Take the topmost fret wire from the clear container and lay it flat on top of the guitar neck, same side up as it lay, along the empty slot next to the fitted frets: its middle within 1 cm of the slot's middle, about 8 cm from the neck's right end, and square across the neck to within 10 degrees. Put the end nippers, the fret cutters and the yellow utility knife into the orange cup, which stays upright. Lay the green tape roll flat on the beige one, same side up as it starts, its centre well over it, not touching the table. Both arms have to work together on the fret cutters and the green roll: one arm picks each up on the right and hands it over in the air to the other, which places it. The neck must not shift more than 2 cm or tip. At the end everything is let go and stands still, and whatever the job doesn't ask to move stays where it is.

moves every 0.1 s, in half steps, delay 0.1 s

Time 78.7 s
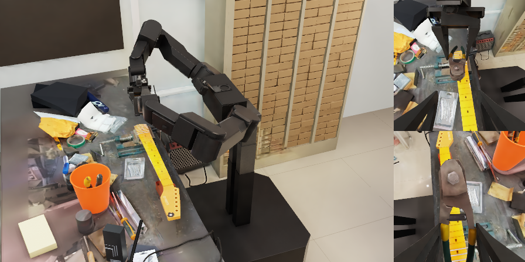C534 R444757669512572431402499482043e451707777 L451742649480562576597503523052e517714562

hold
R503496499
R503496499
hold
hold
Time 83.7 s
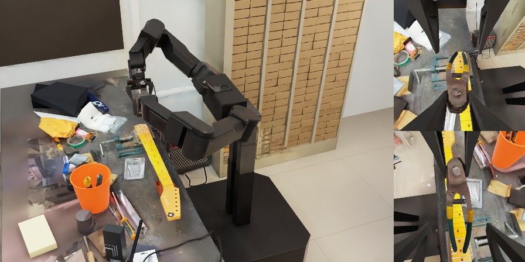C534 R443752676512572432401501484071e455708783 L448750657479566572597504524028e508715566

R441486531498524499491e509522530 L480456447491488508490
R441500525500526500491e502522520 L475464441485488506490
R437500523497526501494 L472458432485484506490
R434508527500528500494 L467462428484484505490
R435510525501528498494 L465472427482486504490
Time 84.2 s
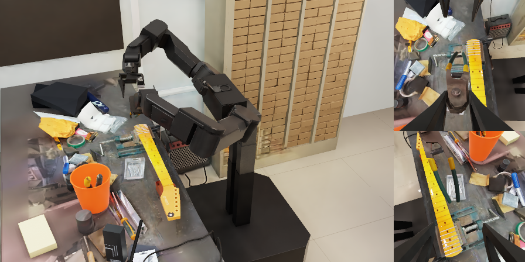C534 R431749683497572431400499503060e458711789 L444742643470573561594513531028e516711564

R436514529501528498500 L461478426480486504490e502496501
R434516529500530500494 L458484423478488503490e497498501
R432518528501530498494 L457486427480490504490
R437520525501528498500e491522508 L456488430478488503490
R433524524501530498495e486524504 L459492434478490501490
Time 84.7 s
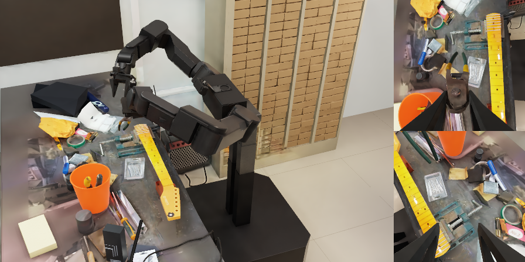C534 R417753688482573435403499526049e458712790 L437738625463582543591522535028e517710565

R439526520499528497495 L458490436477492501490
R437520519500526500500 L458488436476490503490
R438532515500526500500 L457484433476490503490
R434546514503528499500 L461486434474490502490
R442552508505526497500 L458484436473490504490
